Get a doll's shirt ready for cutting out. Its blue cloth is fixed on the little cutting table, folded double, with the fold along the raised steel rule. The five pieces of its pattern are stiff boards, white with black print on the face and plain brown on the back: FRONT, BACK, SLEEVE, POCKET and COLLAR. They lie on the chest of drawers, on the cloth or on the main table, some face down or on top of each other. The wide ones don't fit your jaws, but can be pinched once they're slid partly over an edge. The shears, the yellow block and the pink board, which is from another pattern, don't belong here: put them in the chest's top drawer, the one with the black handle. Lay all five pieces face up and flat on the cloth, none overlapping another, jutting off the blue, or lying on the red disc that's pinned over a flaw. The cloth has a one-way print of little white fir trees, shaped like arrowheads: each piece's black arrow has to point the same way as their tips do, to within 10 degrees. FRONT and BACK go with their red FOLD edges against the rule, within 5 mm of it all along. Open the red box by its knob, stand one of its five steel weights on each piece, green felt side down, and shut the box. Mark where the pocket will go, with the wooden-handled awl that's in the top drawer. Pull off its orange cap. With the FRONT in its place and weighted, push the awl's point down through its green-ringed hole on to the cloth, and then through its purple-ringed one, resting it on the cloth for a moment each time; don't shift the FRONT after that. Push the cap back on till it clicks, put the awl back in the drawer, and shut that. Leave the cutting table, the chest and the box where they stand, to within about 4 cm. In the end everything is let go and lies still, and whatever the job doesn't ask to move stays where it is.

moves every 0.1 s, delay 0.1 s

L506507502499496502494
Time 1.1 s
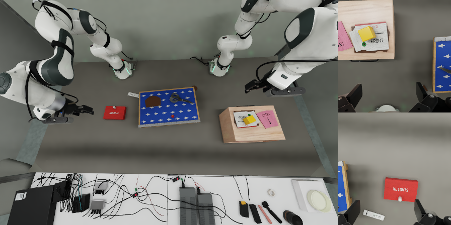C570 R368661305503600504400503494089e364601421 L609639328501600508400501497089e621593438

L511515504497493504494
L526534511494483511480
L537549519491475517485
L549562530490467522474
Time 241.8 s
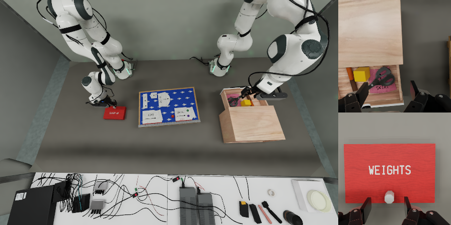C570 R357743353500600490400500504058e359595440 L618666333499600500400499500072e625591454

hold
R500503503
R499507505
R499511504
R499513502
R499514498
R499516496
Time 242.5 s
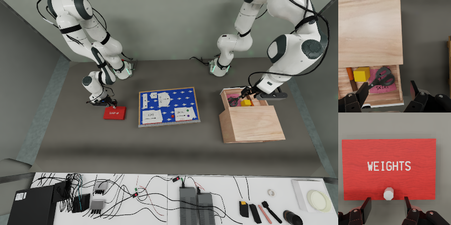C570 R357744355500600491400500504058e359595440 L618666333499600500400499500072e625591454

R499518494
R499519494
R499517493500500500481
R499515493500500500481
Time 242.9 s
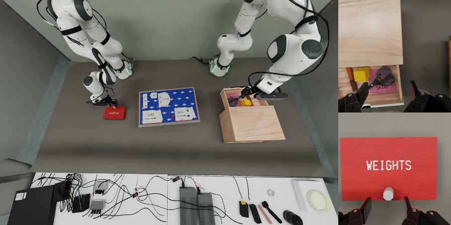C570 R357746355500600491400500504057e359595439 L618666333499600500400499500072e625591454

R500512493500500500482
R500510492
R500509492
R500509492
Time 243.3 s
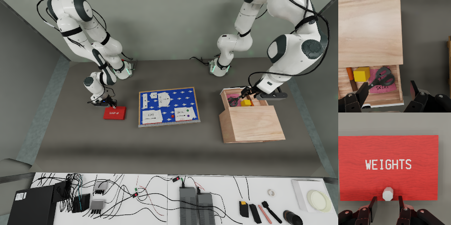C570 R356747356500600491400500504039e359595438 L618666333499600500400499500072e625591454

R500509492
R500507494
R500505495
R501502497
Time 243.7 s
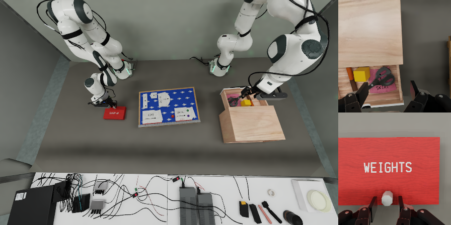C570 R356750354499600491400500504039e359596435 L618666333499600500400499500072e625591454

hold
R501497500
R501497501499500499493
R501497502500499500493
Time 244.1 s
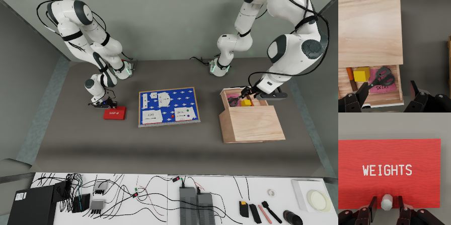C570 R356750353499600491400500505039e359597433 L618666333499600500400499500072e625591454

R501497502500499500487
R500497502500499500493
R500497503500499500487
R500497503500499500493
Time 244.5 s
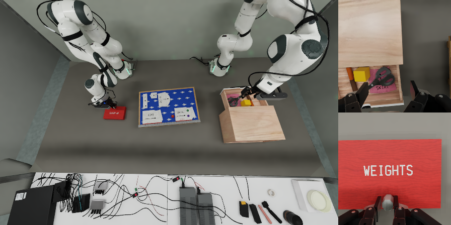C570 R357750353500600491400500504025e359597433 L618666333499600500400499500072e625591454

R500497503500500500476
R500497502500500500481
R500497503500500500481
R500497503500500500481
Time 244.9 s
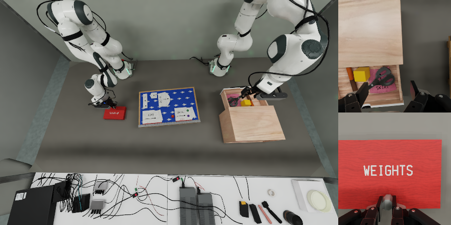C570 R356750353500600491400500504019e359597433 L618666333499600500400499500072e625591454

R500497503
R500498503
R500498503
R500499503
R499500503
R499501503
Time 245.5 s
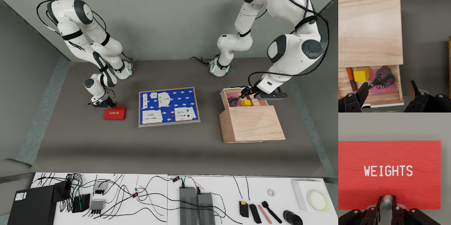C570 R357749353500599490400500504019e359596434 L618666333499600500400499500072e625591454

R499501503
R499501502
R499502502
R499498500497500500490
R499493499494500500490
R499483494488500501490
R499473489482500501490
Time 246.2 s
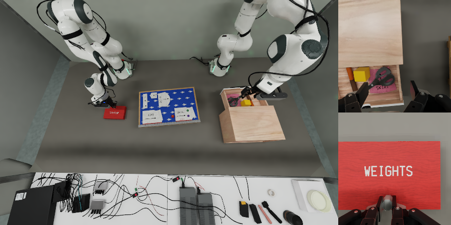C570 R357749354500599488400500504019e359596436 L618666333499600500400499500072e625591454

R498465483484500501490
R498460478488501500490
R498459472492501500490
R498460467494501500490
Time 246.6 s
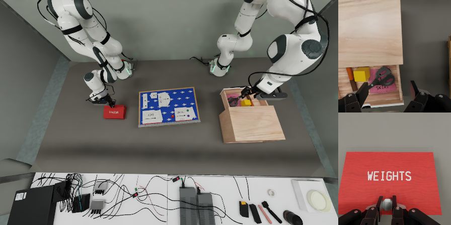C570 R357742351499597477400500502019e359594442 L618666333499600500400499500072e625591454

R497464462499501500490
R497467457503501500490
R497470452511501500490
R497473447518501500490
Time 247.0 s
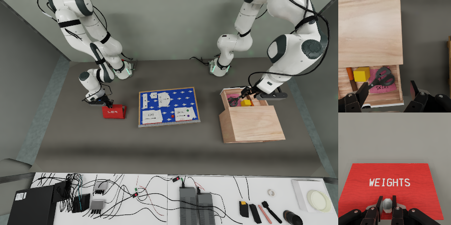C570 R356734347499598480400500503019e358593446 L618666333499600500400499500072e625591454

R498479447519501499490
R499489447518501499490
R499499449517501499490
R500504451516501499490
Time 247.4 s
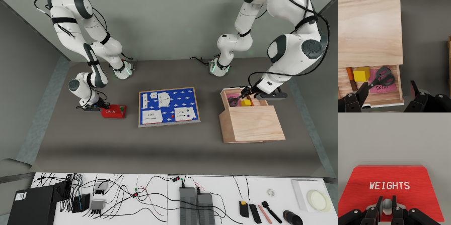C570 R356726341499600501400499503019e359595440 L618666333499600500400499500072e625591454

R499504449520501499490
R499504446524501498490
R499505444526501498490
R500509443526501498490
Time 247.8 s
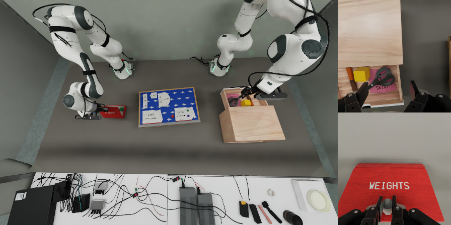C570 R355725334500597524400499503019e360601424 L618666333499600500400499500072e625591454

R500514445524501498490
R500517447522501498490
R500518450519501498490
R500517453517501498490
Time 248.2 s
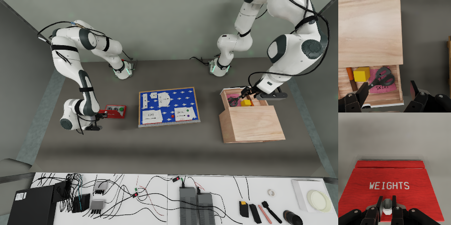C570 R355725327501587549400499503019e360615402 L618666333499600500400499500072e625591454

R500516458513501499490
R500514462509501499490
R501513468504501499490
R501511473
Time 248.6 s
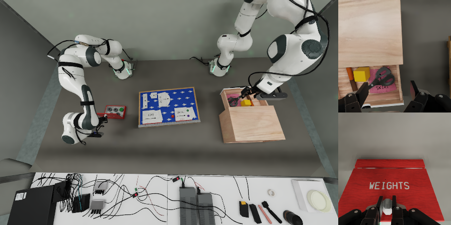C570 R355727321501578563400499503019e359632389 L618666333499600500400499500072e625591454

R501509478
R501507482
R502507485
R502508486
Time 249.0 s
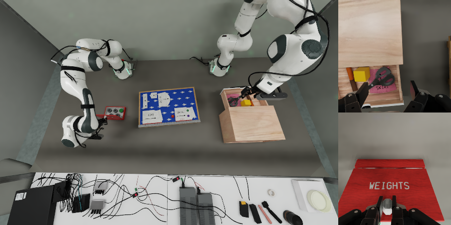C570 R354727318501577563400499503019e359637385 L618666333499600500400499500072e625591454

R502509487
R502507488
R502506489
R502505490
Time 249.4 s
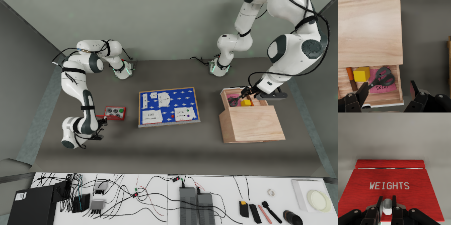C570 R354728317502577564400500503019e359640384 L618666333499600500400499500072e625591454

R502505492
R502504495
R502503497
R502503498
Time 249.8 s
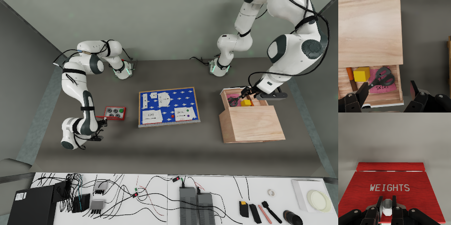C570 R354728315503578563400500504019e358642383 L618666333499600500400499500072e625591454

R502503499
R502502500
R502502501
R502501502
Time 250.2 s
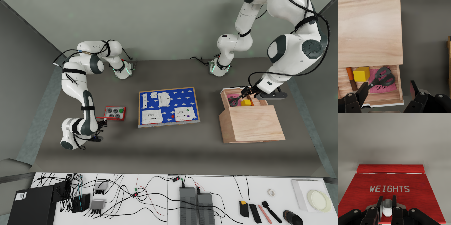C570 R354729314503578562400500504019e358642383 L618666333499600500400499500072e625591454

R502501503
R502501503
R502501503
R502501503
R502501503501500501537
R502501503501500501536
R502501503501500501537
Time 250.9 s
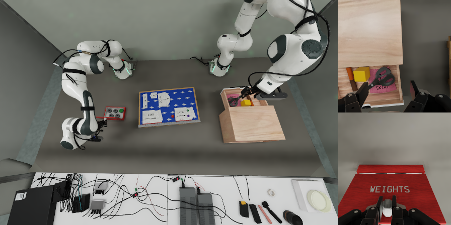C570 R355729314503579562400501504025e358642383 L618666333499600500400499500072e625591454

R498500505501500501524
R494499505501500501510
R492499504
R492497503
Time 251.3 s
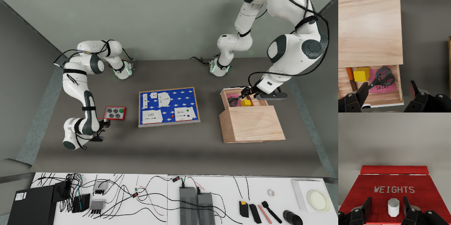C570 R357730314503579562400501503055e359642383 L618666333499600500400499500072e625591454

R493497502
R495489500
R496481497
R497462493499499500500
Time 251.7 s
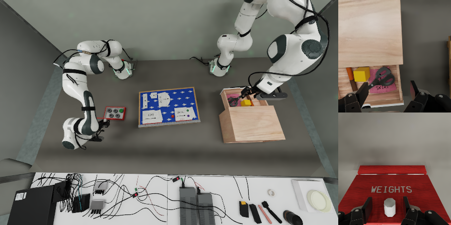C570 R355730314503579562400500504055e359641384 L618666333499600500400499500072e625591454

R497445490498498500500
R497446497494496499500
R498459503493496499500
R498467517489493498500
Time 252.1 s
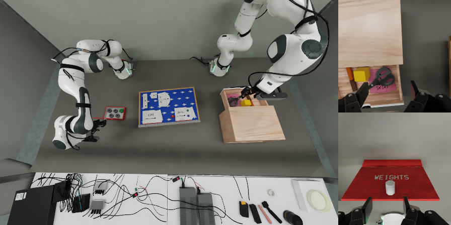C570 R355717312503581559400501504055e358637386 L618666333499600500400499500072e625591454

R499472528486491497500
R499471537483489496500
R500480550483488497500
R500492557483488497500
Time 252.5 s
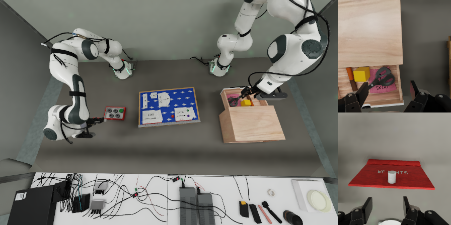C570 R355709314503589546400504500055e358620398 L618666333499600500400499500072e625591454

R501505562484487498500
R500514562484487499500
R500535563481486500500
R500553564477485500500
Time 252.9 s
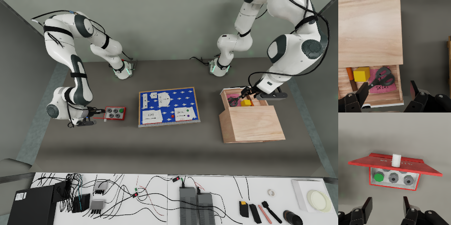C570 R356710328503595530401506491055e359603419 L618666333499600500400499500072e625591454

R499570556477485501500
R499578549478485502500
R498573534484487502500
R498566520489489502500
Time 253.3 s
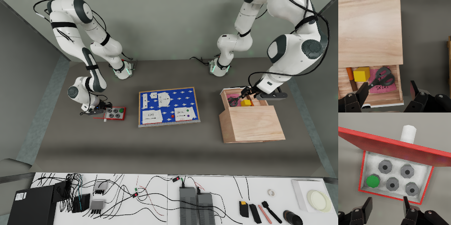C570 R357732344502600508402503480055e359596435 L618666333499600500400499500072e625591454

R498552506494492502500
R498545494497493501500
R498534488498494501500
R498527486499494501500
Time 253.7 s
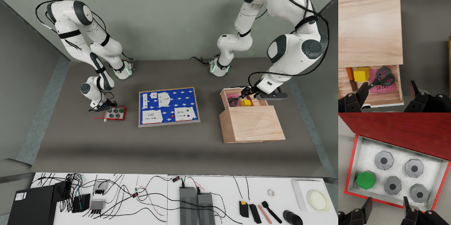C570 R357748350501600501403501477055e359597431 L618666333499600500400499500072e625591454

R499517487499495501500
R499508487500495501500
R500502486499495501500
R500500486499495501500
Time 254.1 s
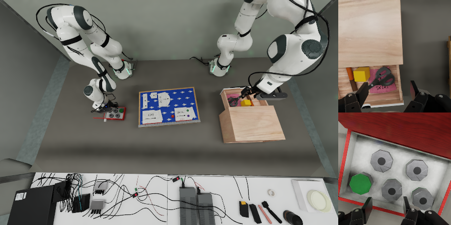C570 R357753351501600501403501476055e359599426 L618666333499600500400499500072e625591454

R500500486499495501500
R499500486499495501500
R499501488500496501500
R499502492500497500500
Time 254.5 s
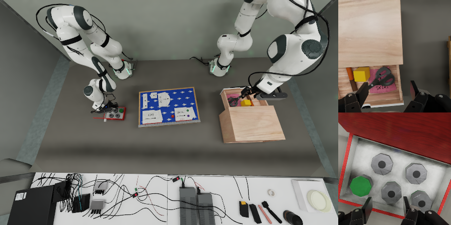C570 R357753348500600500403500474055e358599426 L618666333499600500400499500072e625591454

R499503496
R500503500
hold
hold
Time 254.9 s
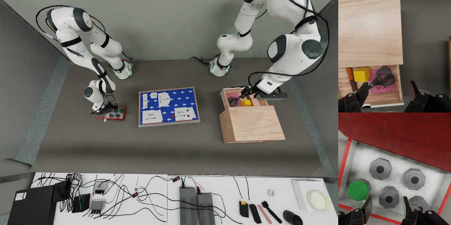C570 R356754347500600500404500472055e358600424 L618666333499600500400499500072e625591454

R501498501
R501498501
R500498501
R500498501
R500498501
R500498501
R500498501
R500498501
R500498501
R500498501
R500498501
R500498501
R500498501
R501498501
R501499502
R501499502
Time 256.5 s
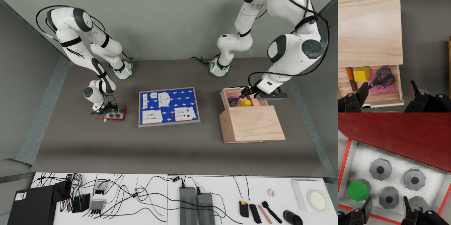C570 R356753346500600500404500472055e358600424 L618666333499600500400499500072e625591454

R501500502
R501500502
hold
R499500504
R498499505
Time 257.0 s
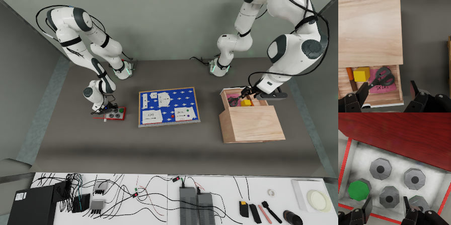C570 R356753347500600501404500472055e358600424 L618666333499600500400499500072e625591454

R498501505
R497502503
R498502502
R498502500
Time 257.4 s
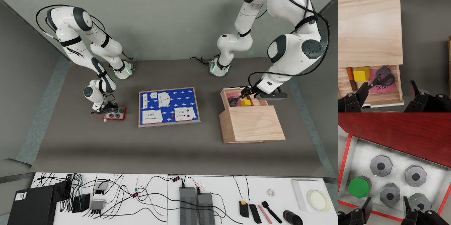C570 R356753348500600501404500473055e358600425 L618666333499600500400499500072e625591454

R498501499
R498501499
R498501498
R499501498
R499501498
hold
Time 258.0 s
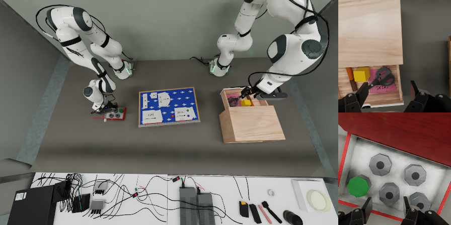C570 R356754348500600501404501472055e358600425 L618666333499600500400499500072e625591454

hold
R500504499
R500506499500499500500
R500509499
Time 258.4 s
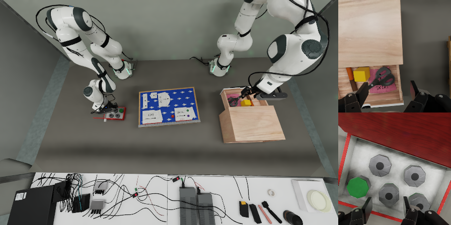C570 R356754348500600500404500472055e358600425 L618666333499600500400499500072e625591454

R500511499
R500514498
R500517498
R500519498
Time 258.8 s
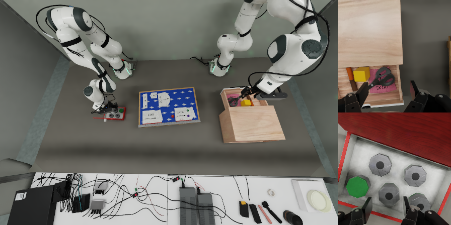C570 R356754349500600500404500471055e358600424 L618666333499600500400499500072e625591454

R500519497
R500516497
R500513497
R500509496
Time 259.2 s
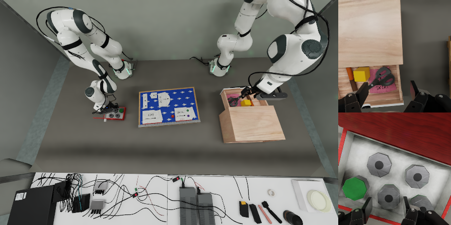C570 R356758349500600500404500472055e358601422 L618666333499600500400499500072e625591454

R500507495
R500507495
R500507495
R500507495
R500506495
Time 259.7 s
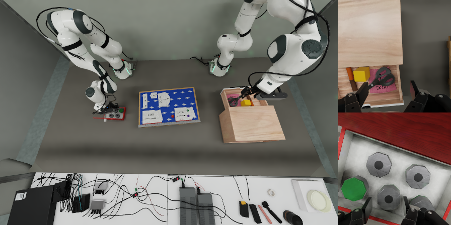C570 R356758349500600500404500472055e358602421 L618666333499600500400499500072e625591454

R500504496
R500502498
hold
hold
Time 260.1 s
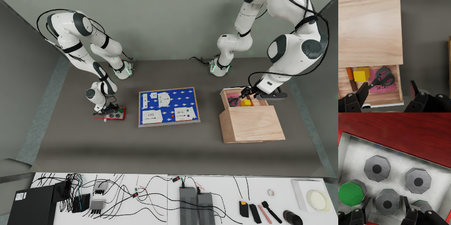C570 R356760348500600501404501472055e358603419 L618666333499600500400499500072e625591454

R500497501
R500497501
R500497501
R500497501
R500497501
R500497501
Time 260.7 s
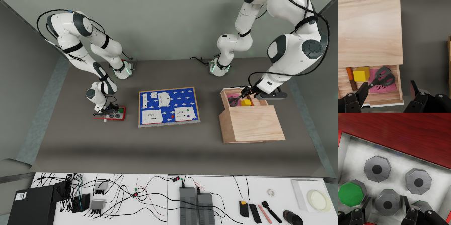C570 R356760348500600501404501471055e357603419 L618666333499600500400499500072e625591454

R500498501
R500498501
R500498501
R500498501
R500498502
R500499502
R500499503
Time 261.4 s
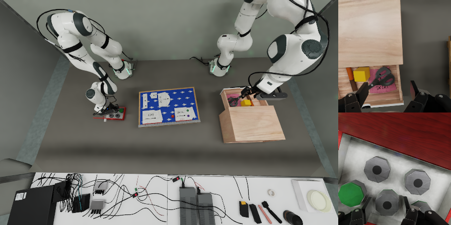C570 R356760347500600500404500471055e357603419 L618666333499600500400499500072e625591454

R500500503
R500500503
R500500503
R500500502500500500460
R501500501500500500460
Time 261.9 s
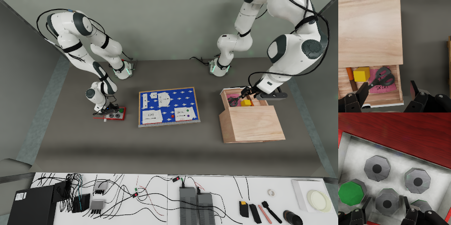C570 R356760348500600500404500471054e357603419 L618666333499600500400499500072e625591454

R500500500500500500460
R500500499500500500461
R500500499500500500461
R500500499500500500461
